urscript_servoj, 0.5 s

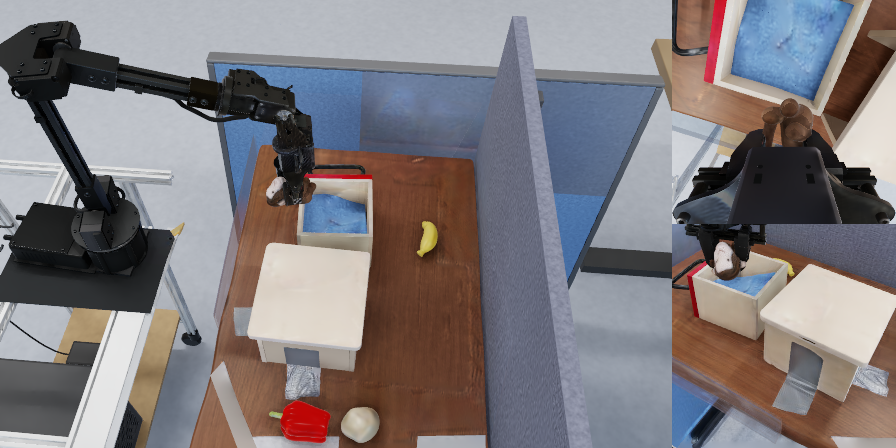R joints 15 -3 21 0 71 -11, 268 70 149, 0 -1 -100, 44 -90 1, 30. Camera 430 -474 834, -10 58 -81, 99 16 -1
servoj([0.2532, -0.0574, 0.3665, 0.0053, 1.2382, -0.1894])
rq_move(117)

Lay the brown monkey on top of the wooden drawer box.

servoj([0.0187, 0.0142, 0.3025, 0.0193, 1.2242, -0.5582])
rq_move(255)
